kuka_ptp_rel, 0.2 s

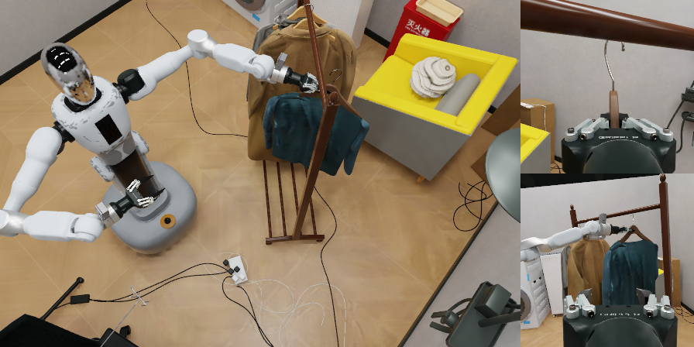R joints 13 28 -32 103 82 -19 -49, 445 -12 1210, 5 99 -10, 99 -6 -11, 70. L joints 120 10 -106 -70 -97 18 -18, 662 740 1294, 89 43 -14, 44 -89 9, 12. Camera 1183 -209 2575, -31 33 -89, 71 70 1

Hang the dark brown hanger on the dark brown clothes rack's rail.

R: GRIP(69.6)
L: PTP_REL {A1 -0.87, A2 0.49, A3 -0.54, A4 0.45, A5 0.19, A6 1.24, A7 -0.09}
L: GRIP(0.0)
